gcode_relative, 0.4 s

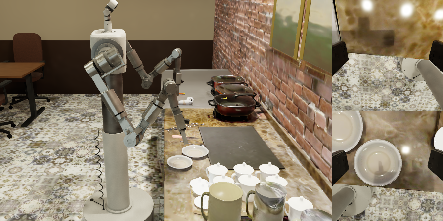R 399 -422 185, 28 1 -96, 1 -100 -1, 94. L 472 416 187, -3 0 -100, 0 -100 0, 94. Base. Head 0 39. Camera 134 -1997 922, 10 93 -34, 99 -11 0

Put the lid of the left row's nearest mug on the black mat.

M100 (base) 20.0 2.2 1.4
